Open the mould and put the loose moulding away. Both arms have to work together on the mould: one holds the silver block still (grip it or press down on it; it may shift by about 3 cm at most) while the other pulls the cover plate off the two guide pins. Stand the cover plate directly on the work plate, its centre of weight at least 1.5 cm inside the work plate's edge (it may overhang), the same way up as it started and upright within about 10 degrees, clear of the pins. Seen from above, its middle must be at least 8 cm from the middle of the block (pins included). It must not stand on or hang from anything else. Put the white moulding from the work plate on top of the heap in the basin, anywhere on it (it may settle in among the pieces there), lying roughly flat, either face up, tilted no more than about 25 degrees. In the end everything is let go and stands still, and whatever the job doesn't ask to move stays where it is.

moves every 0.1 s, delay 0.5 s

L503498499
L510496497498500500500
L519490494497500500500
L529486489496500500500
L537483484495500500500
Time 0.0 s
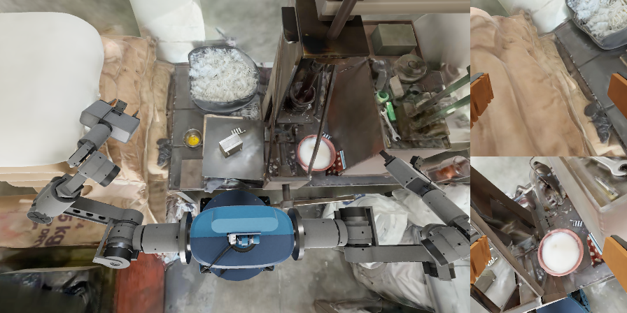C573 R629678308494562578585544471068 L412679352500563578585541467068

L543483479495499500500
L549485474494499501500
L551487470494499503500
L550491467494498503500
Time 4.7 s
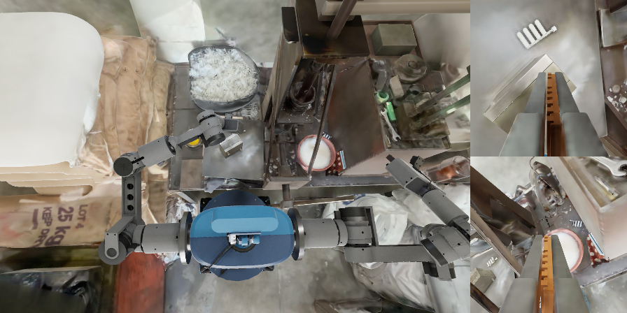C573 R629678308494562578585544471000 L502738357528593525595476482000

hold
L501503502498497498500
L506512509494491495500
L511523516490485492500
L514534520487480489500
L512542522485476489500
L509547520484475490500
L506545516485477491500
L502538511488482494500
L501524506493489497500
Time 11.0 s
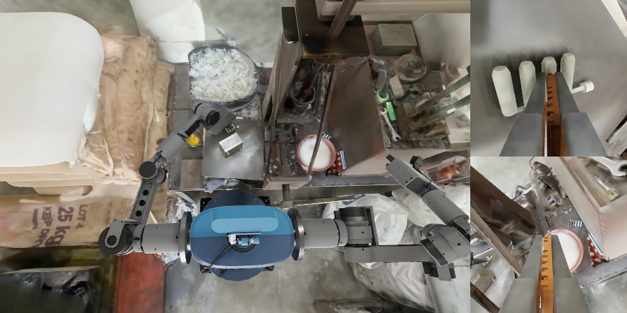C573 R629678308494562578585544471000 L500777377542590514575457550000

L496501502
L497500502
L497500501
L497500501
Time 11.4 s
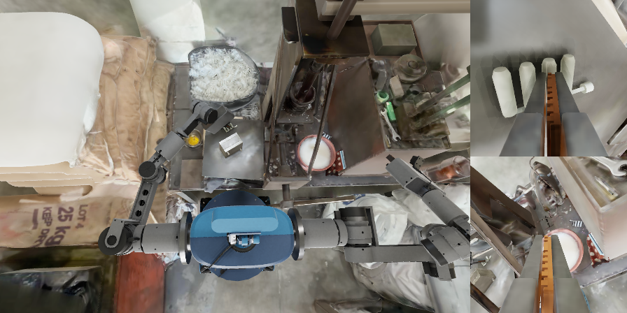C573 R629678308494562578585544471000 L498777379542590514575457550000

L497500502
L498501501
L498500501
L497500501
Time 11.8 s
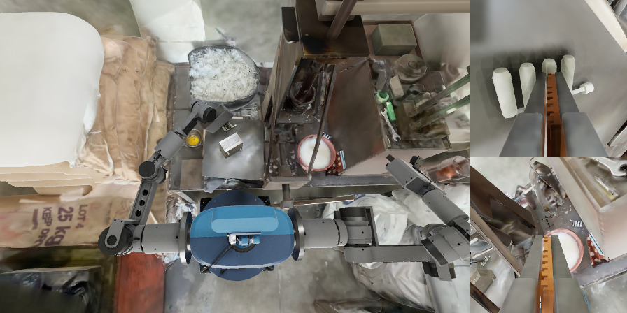C573 R629678308494562578585544471000 L497777379542590514575457550000

L497501501
L498500502
L498500502
L498500500
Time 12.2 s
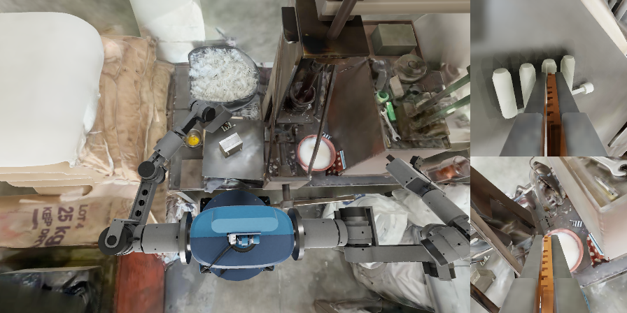C573 R629678308494562578585544471000 L496777380542590514575457550000

L497500501
L497501501
L498501501
hold
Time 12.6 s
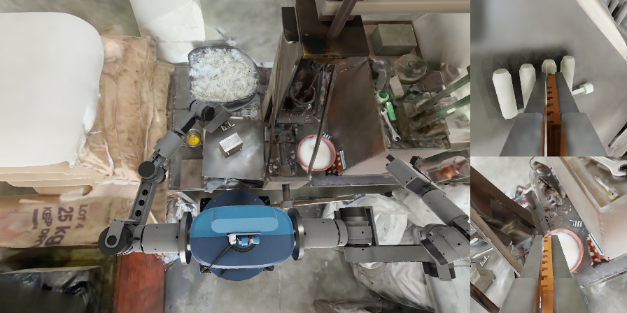C573 R629678308494562578585544471000 L495777381542589514575457550000

hold
L500500500
hold
hold
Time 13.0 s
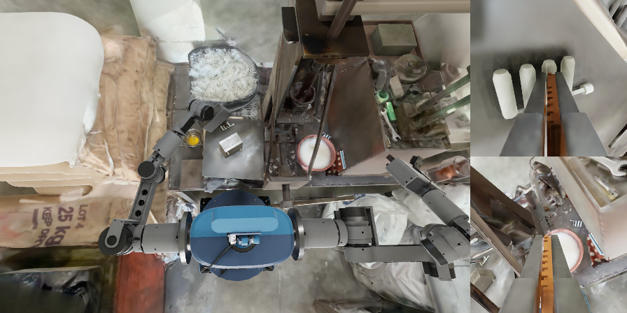C573 R629678308494562578585544471000 L494777381542589514575457550000

hold
hold
hold
hold
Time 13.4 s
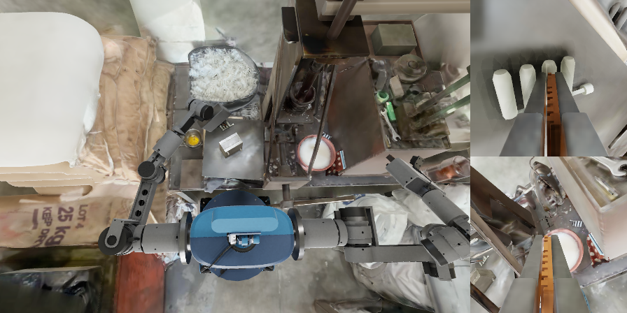C573 R629678308494562578585544471000 L494777381543589514575457550000

hold
hold
hold
L500493500
L500486500
L500491500
L500498501
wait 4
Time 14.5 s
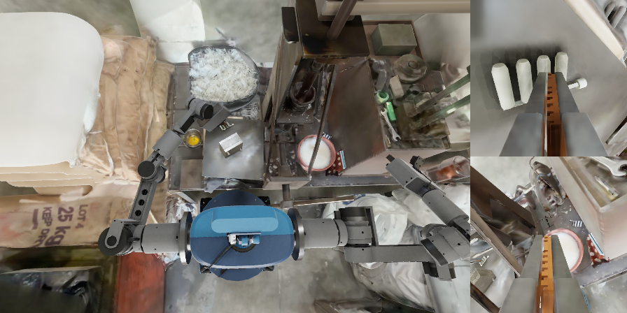C573 R629678308494562578585544471000 L493775381542590513575457550000

L500486500500500500540
L500473500500500500540
L499482500500500500536
L500496500500500500518
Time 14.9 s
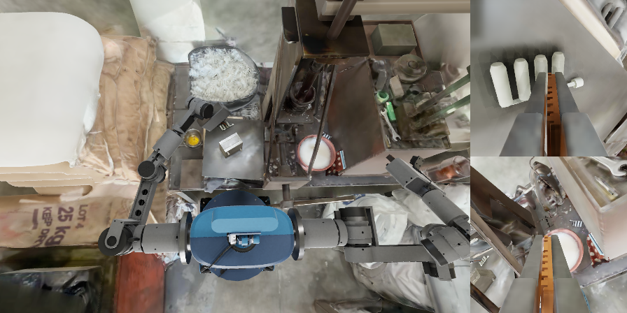C573 R629678308494562578585544471000 L493774381542590513575457550000

hold
hold
hold
hold
L500500500500501500500
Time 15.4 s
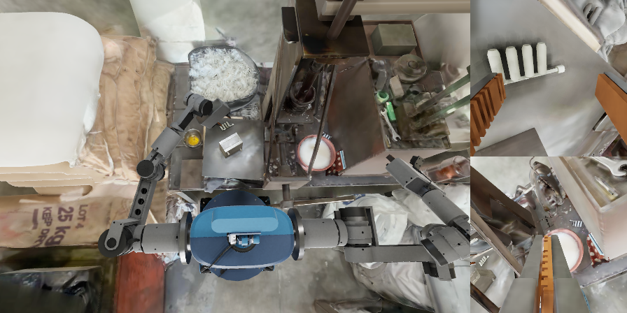C573 R629678308494562578585544471000 L493767381542590514575457550055

L500501500502505501500
L500503500505509502500
L499504501508513503500
L498504501510517504500
L499505501511520504500
L499505501512523505500
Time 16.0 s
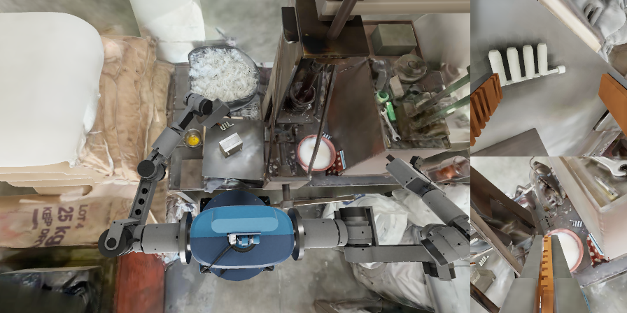C573 R629678308494562578585544471000 L493767381542590513576457548057

L499505501513525506500
L500505500514526506500
L500505500515527506500
L500505500514527506500
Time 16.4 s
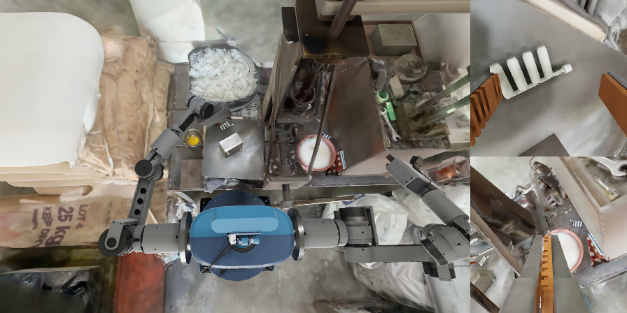C573 R629678308494562578585544471000 L493769381540590515587457524057

L501504499514526506500
L502504498514525506500
L501503499512524506500
L501502498511522505500
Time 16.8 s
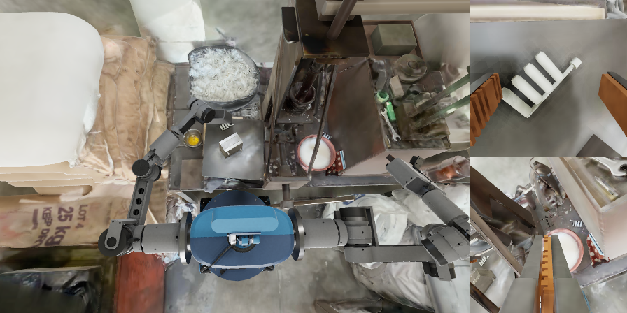C573 R629678308494562578585544471000 L493771381538590519591466479057

L502502498510518504500
L501502499508514504500
L500501499506511503500
L500501500503506501500
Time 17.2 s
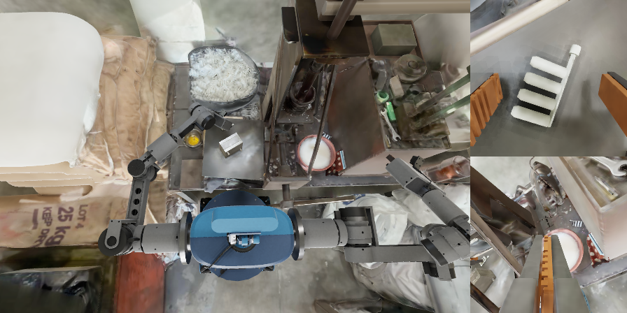C573 R629678308494562578585544471000 L494773381538590523577483438057

hold
hold
hold
hold
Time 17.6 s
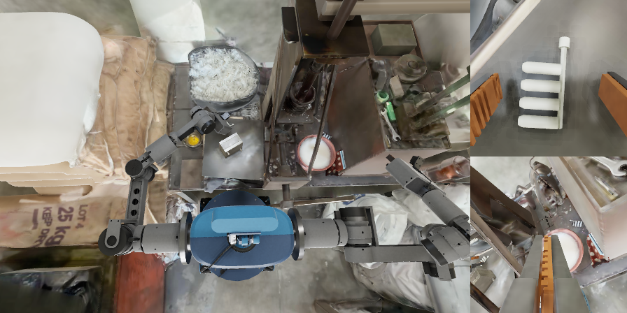C573 R629678308494562578585544471000 L495773380538589525559498419058

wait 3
L500504500
L500511500
L500512499
L500506500
hold
hold
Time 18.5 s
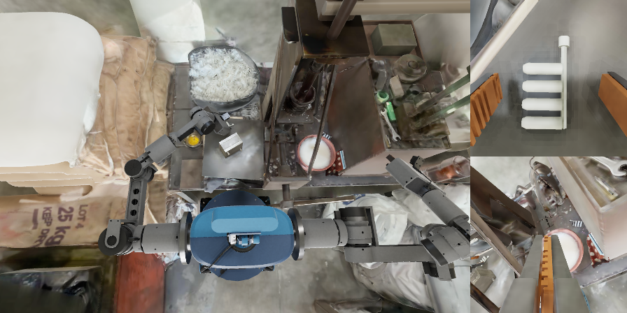C573 R629678308494562578585544471000 L495774380538589526556500417058

hold
hold
L500500500500500500460
L500500500500500500460
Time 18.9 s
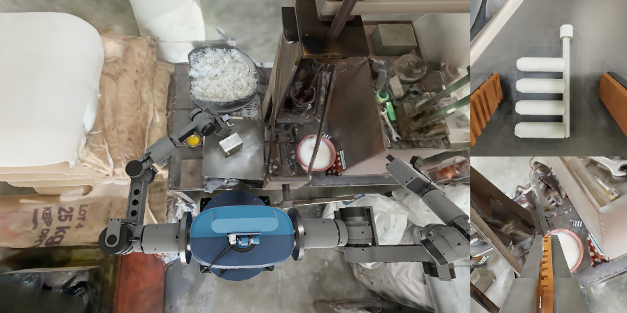C573 R629678308494562578585544471000 L495777380538589526556500417058

L500500500500500500468
L500500500500500500473
L500500500500500500473
L500500500500500500473
hold
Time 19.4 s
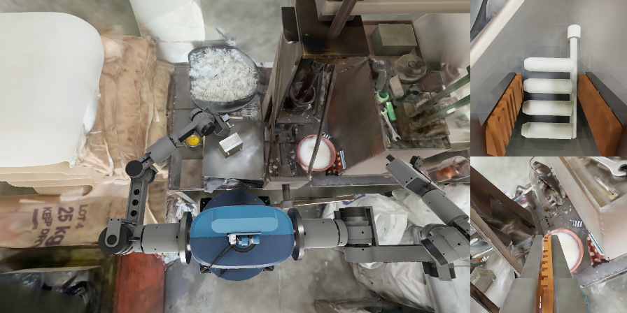C573 R629678308494562578585544471000 L495777380538589526556500417030

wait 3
L500490500
L500479500
L499471500
L500466500
L500463501
L500461501
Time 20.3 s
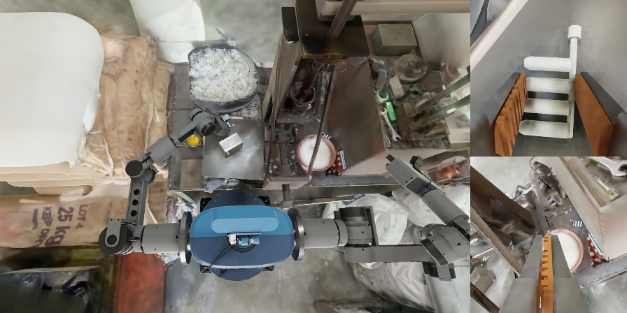C573 R629678308494562578585544471000 L495777380538589526556500417028

L500478500
L501495500
hold
hold
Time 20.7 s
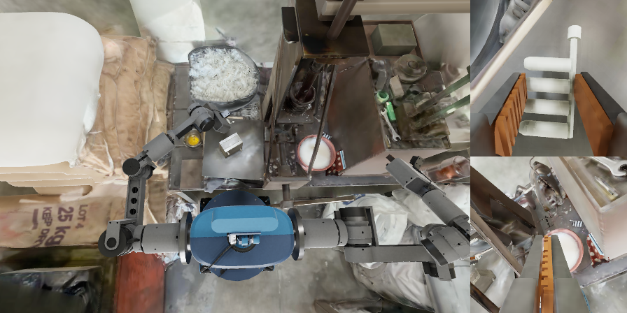C573 R629678308494562578585544471000 L495764380538589525556499417028

hold
hold
L497499514502496498490
L486498550506485492490
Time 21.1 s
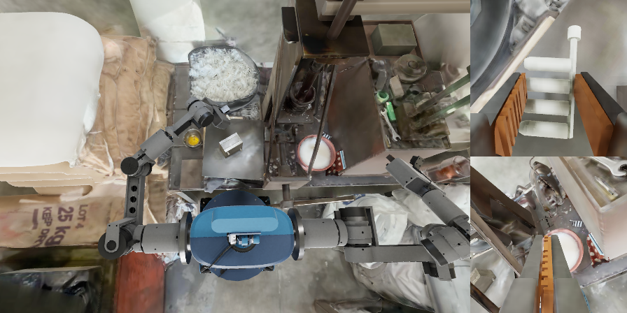C573 R629678308494562578585544471000 L495756380538589526556500417028

L468497584511475487490
L450497595514471487490
L443498582513473490490
L457499552509482494490
L483500519503494498490
L497500503
hold
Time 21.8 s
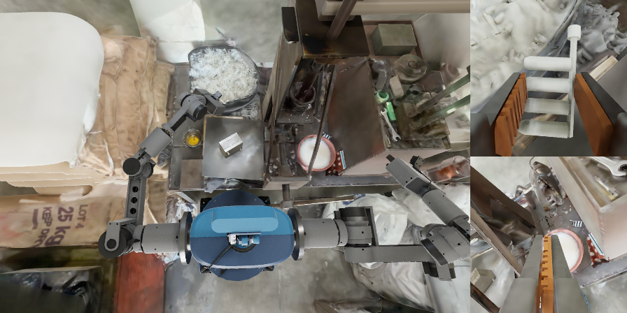C573 R629678308494562578585544471000 L484755405540579547576500435028

hold
hold
L500508500
L500524500
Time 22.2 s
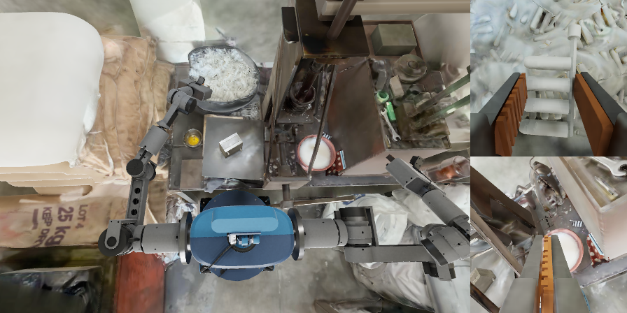C573 R629678308494562578585544471000 L469755423533571562588500453028

L500527500
L500513499
L500503499
hold
hold
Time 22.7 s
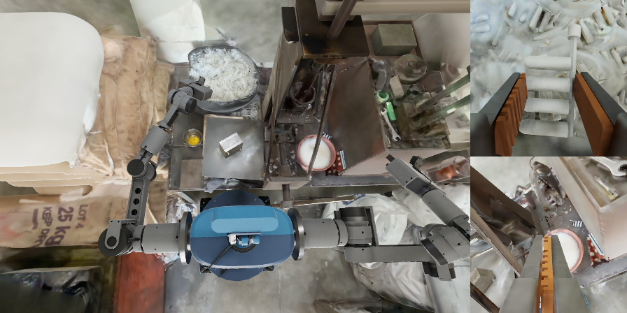C573 R629678308494562578585544471000 L470759423534571562588500453028

hold
L500501501
L500502501
L499502500
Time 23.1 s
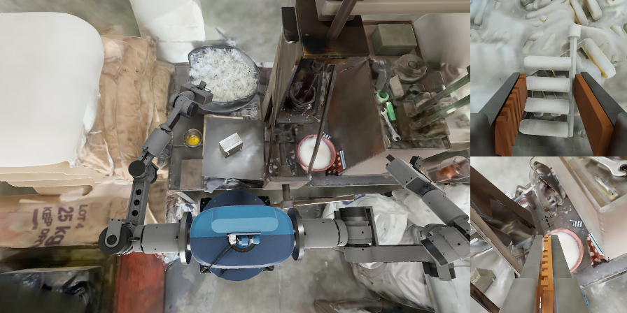C573 R629678308494562578585544471000 L470763423534571562588500453028

L500502500
L500502500
L500502500
L501502500
L501503500
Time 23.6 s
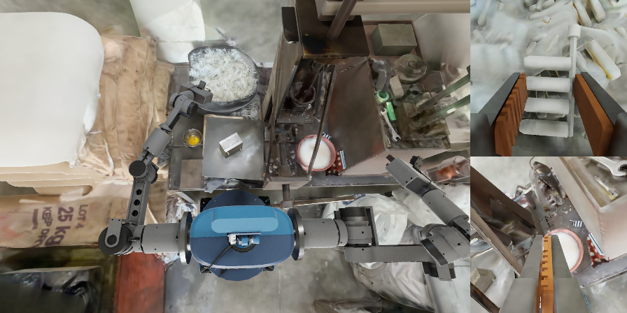C573 R629678308494562578585544471000 L470763423534571562588500453028

L500503500
L500502500
L500502500
L500503500
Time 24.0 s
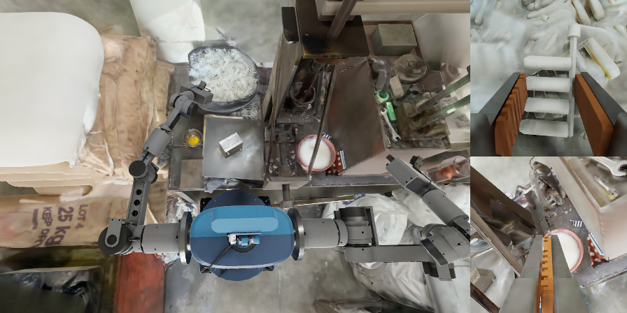C573 R629678308494562578585544471000 L470763423534571562588500453028

L500500500
L500500500
L500500500
hold
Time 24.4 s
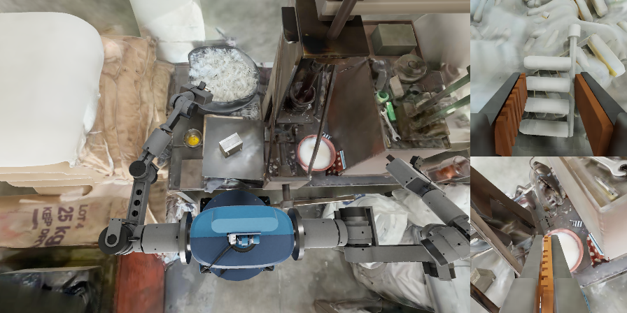C573 R629678308494562578585544471000 L470764423534570562588500453028

hold
L500501500500500500514
L500501500500500500514
L500500500500500500507
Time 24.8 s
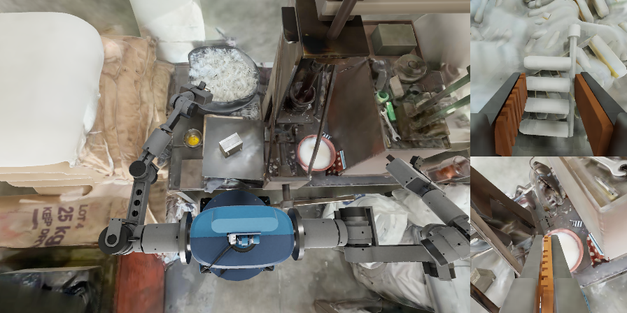C573 R629678308494562578585544471000 L469764423534570563588500453028

hold
L500493500
L500486500
L500475500
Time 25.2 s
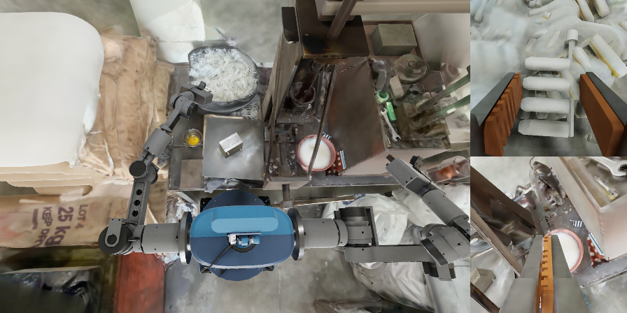C573 R629678308494562578585544471000 L469764423534570563588500453038

L500467501
L500480501
L500495500
hold
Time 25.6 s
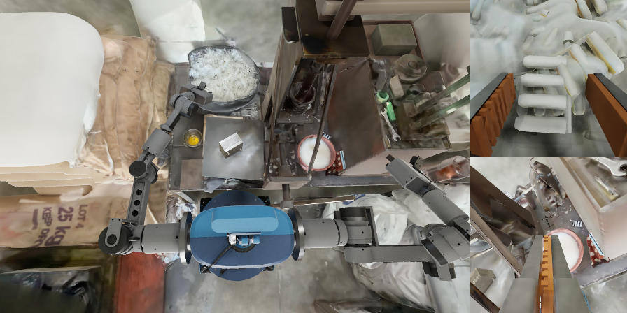C573 R629678308494562578585544471000 L470763423534571562588500453042

hold
hold
L504499497
L518494487498503499500
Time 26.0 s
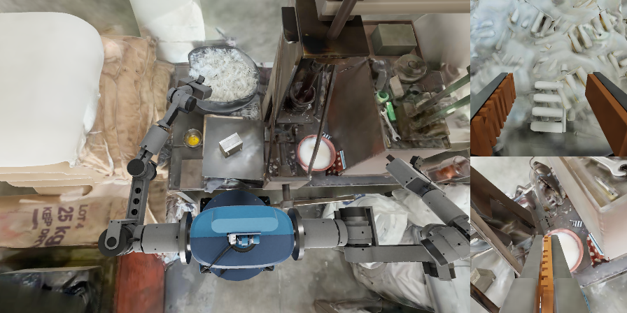C573 R629678308494562578585544471000 L470753423534570563588500453041

L534488472495507499500
L547484457493510499500
L553483443492512500500
L552484430491514503500
L546487419490515506500
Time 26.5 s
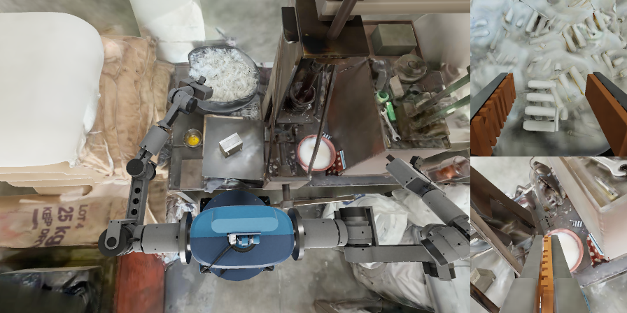C573 R629678308494562578585544471000 L472753422534571561588499452041

L536492411490515508500
L522497410491514511500
L509502412492514514500
L496506419493512515500
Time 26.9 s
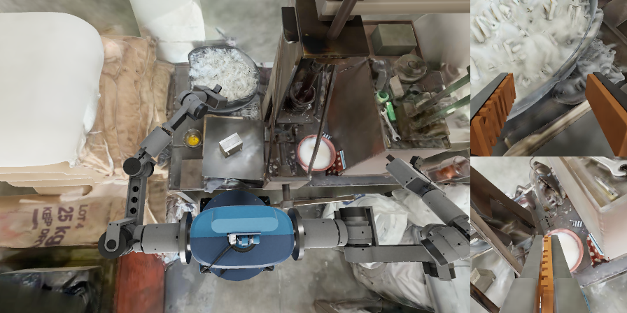C573 R629678308494562578585544471000 L493747401543577547579492439041

L488507432495509515500
L484508445497508514500
L484506462498506510500
L490504479499503506500
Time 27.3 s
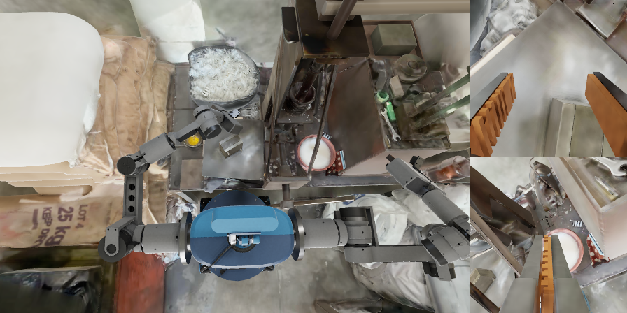C573 R629678308494562578585544471000 L507745363540589524565492425041

L496501493
hold
hold
hold
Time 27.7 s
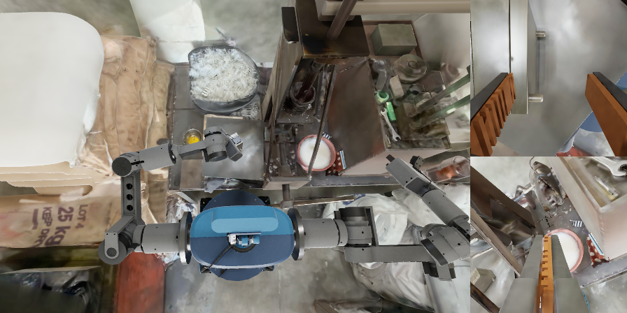C573 R629678308494562578585544471000 L503748335523597513556498417041

hold
L500500500500500500460
L500500500500500500460
L500500500500500500485
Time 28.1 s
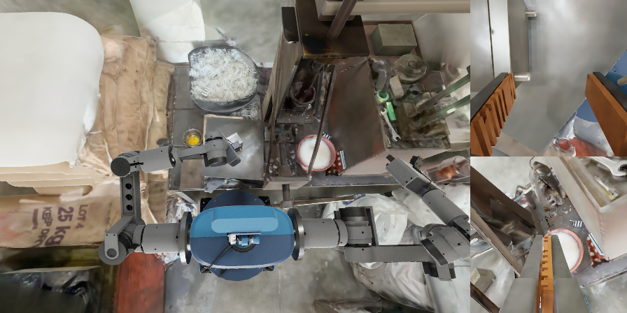C573 R629678308494562578585544471000 L502748332519597512555499416041

hold
hold
hold
hold
hold
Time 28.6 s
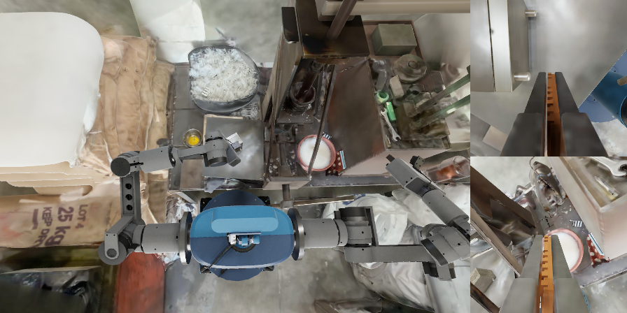C573 R629678308494562578585544471000 L502748332519597512555499416000

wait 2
R498498501
R491494504501501500500
R481488509502501499500
R470484513502501498500
R460483515503501498500
R450485517503500498500
R440489519502499498500
R432495519501498498500
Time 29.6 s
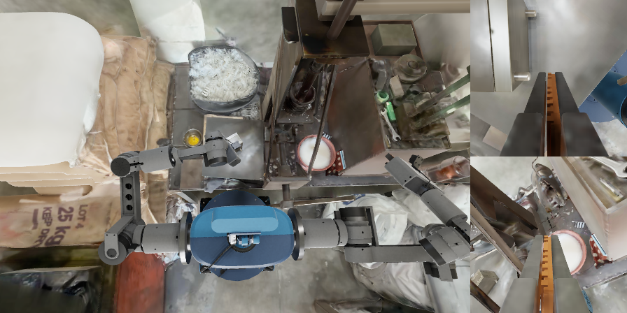C573 R626676309494561579584545471000 L502748332519597512555499416000

R425504517501496499500
R422514514500495499500
R423524510498495499500
R425532506496495499500
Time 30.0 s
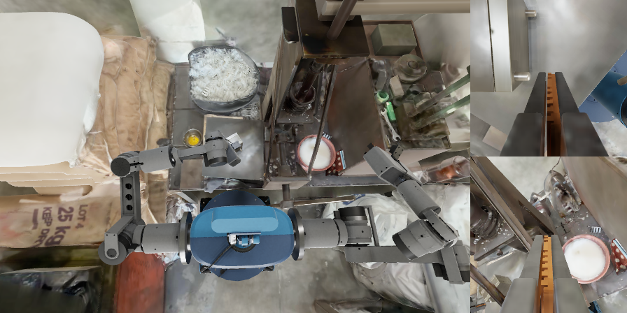C573 R607669316496558581585545472000 L502748332519597512555499416000

R429538501495495499500
R438541497495495500500
R448540494495495500500
R459536493495496500500
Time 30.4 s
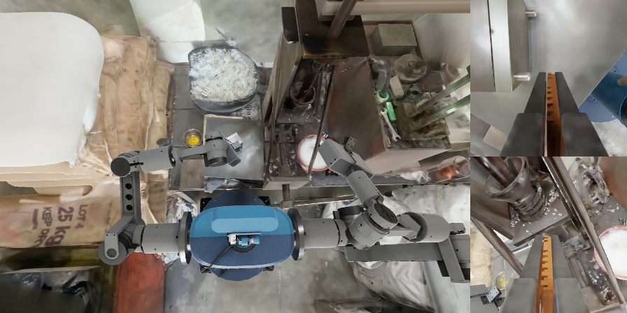C573 R575672322491557581586546477000 L502748332519597512555499416000

R471529494496497499500
R484517496497499499500
R494506498
hold
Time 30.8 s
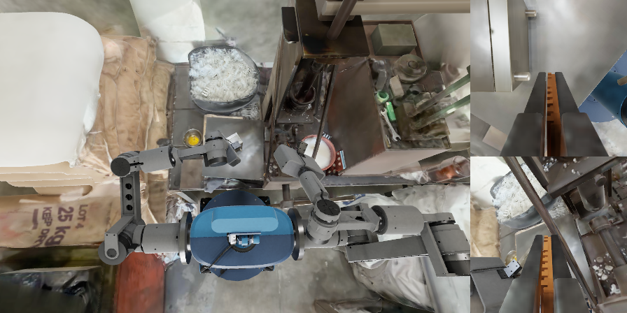C573 R546688321485563576587546480000 L502748332519597512555499416000

hold
hold
hold
R498501502499500501500
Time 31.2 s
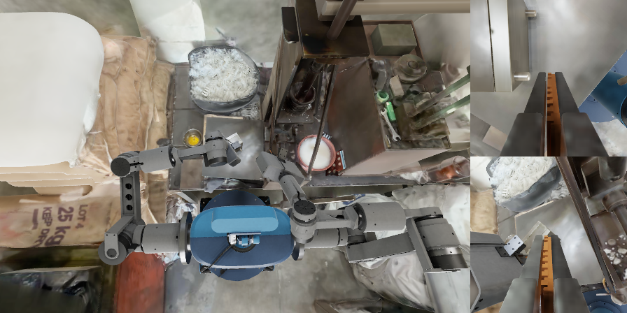C573 R535698319483567572588544480000 L502748332519597512555499416000

R493503506497501503500
R487506512494502506500
R481510519491502509500
R477515525488504511500
R475522529486506512500
R474530532484507512500
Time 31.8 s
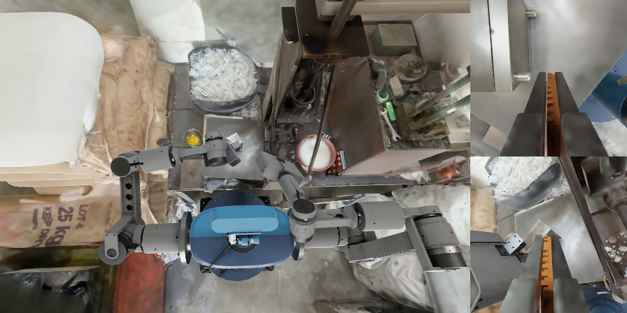C573 R534698319482568571587545479000 L502748332519597512555499416000

R475538535483508512500
R477545535483510512500
R479552532482511511500
R482555528483511509500
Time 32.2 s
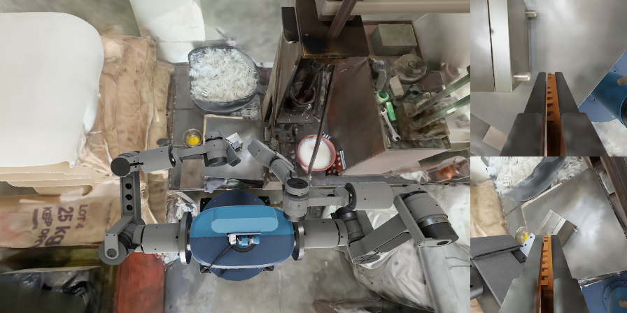C573 R525703328475575561579553467000 L502748332519597512555499416000

R486556523485510507500
R489555517487509505500
R492546512489509504500
R494537506491506503500
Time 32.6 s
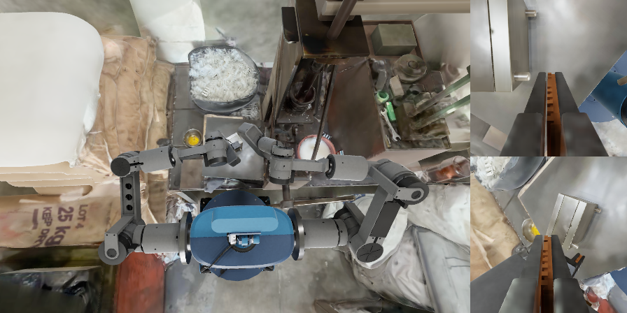C573 R513722344468584543560553441000 L502748332519597512555499416000

R497522503495503501500
R499508500
hold
hold
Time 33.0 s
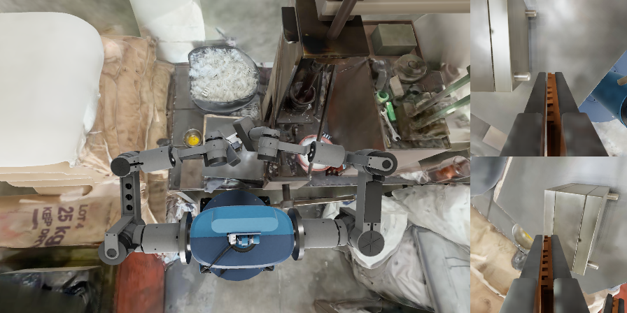C573 R508742351466589532547545424000 L502748332519597512555499416000

hold
hold
R501504496
R502511487
